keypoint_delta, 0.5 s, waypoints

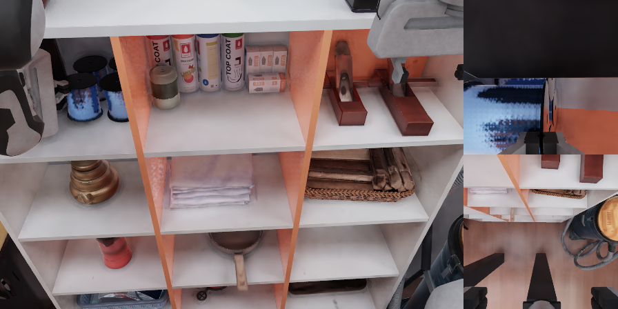R 282 287 485, 0 100 1, 100 -1 7, 78. L -399 503 788, 50 24 83, 13 -97 21, 3. Camera 907, 0 67 74, 100 1 0

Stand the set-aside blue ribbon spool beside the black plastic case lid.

L500504497500505498501496500
